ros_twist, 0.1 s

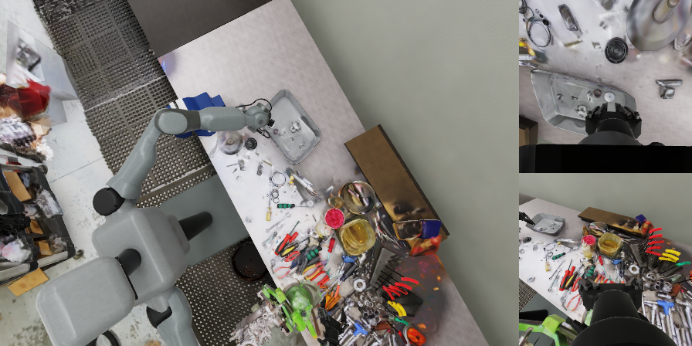R 538 -578 260, 51 26 -82, 48 -88 2, 89. L 711 299 53, 30 4 -95, -39 92 -8, 25. Camera 482 -3 1325, 4 6 -100, 88 -47 0

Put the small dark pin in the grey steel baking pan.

right_twist: {linear: {x: 0.000, y: 0.000, z: 0.000}, angular: {x: 0.00, y: 0.00, z: 0.00}}
right_gripper: {position: 0.089}
left_twist: {linear: {x: -0.224, y: -0.069, z: 0.074}, angular: {x: 0.07, y: 0.31, z: -0.53}}
left_gripper: {position: 0.017}
